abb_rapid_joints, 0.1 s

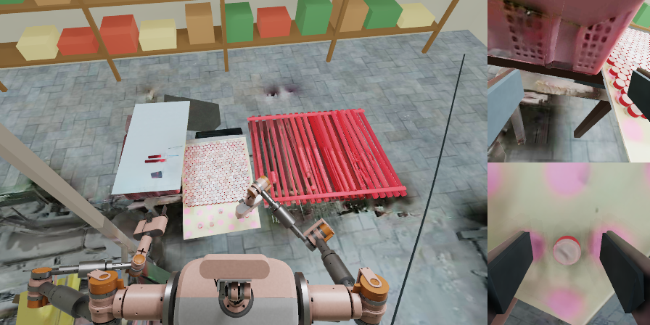R joints 147 -99 -133 -63 32 103 6, 468 -29 34, 10 9 -99, 64 -77 -1, 48. L joints 48 28 12 -122 40 69 -131, 454 418 99, 93 0 -37, 11 -95 27, 78. Camera -98 -21 1359, 56 0 -83, 0 -100 0
T_ROB_R: MoveAbsJ [146.6,-98.8,-133.0,-63.1,32.4,102.6,5.9], vmax, fine, tool0;
T_ROB_R: g_MoveTo 48.5;
T_ROB_L: MoveAbsJ [48.4,27.5,11.7,-121.8,39.9,69.0,-130.9], vmax, fine, tool0;
T_ROB_L: g_MoveTo 77.8;

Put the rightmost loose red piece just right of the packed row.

T_ROB_R: MoveAbsJ [145.0,-98.0,-133.8,-64.0,31.8,101.8,6.1], vmax, fine, tool0;
T_ROB_R: g_MoveTo 48.4;
T_ROB_L: MoveAbsJ [48.1,27.5,11.5,-121.9,39.6,68.9,-130.8], vmax, fine, tool0;
